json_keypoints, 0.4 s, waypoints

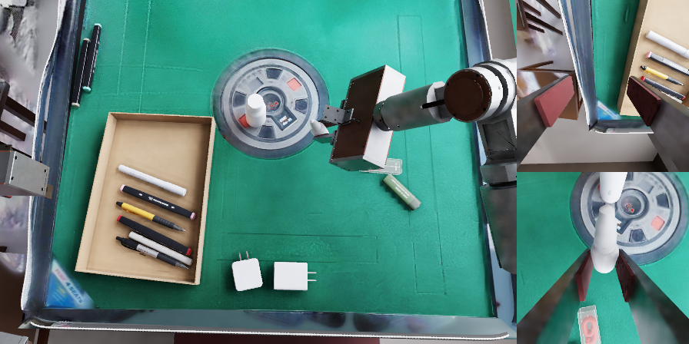R 600 -71 63, 15 46 -88, 97 -26 3, 24. L 467 423 131, 0 0 -100, 0 -100 0, 60. Camera 350 26 763, 24 3 -97, 2 -100 -2
{"right": {"points": [582.0, -126.5, 167.7, 579.0, -65.7, 62.0, 621.7, -77.1, 63.5]}, "left": {"points": [467.2, 422.8, 250.5, 466.7, 383.1, 130.5, 466.9, 462.7, 130.6]}}

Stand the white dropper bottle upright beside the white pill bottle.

{"right": {"points": [622.5, -120.0, 126.9, 641.9, -27.2, 52.7, 661.0, -33.3, 52.8]}, "left": {"points": [466.9, 422.8, 250.7, 466.8, 383.5, 130.7, 466.7, 462.6, 130.8]}}
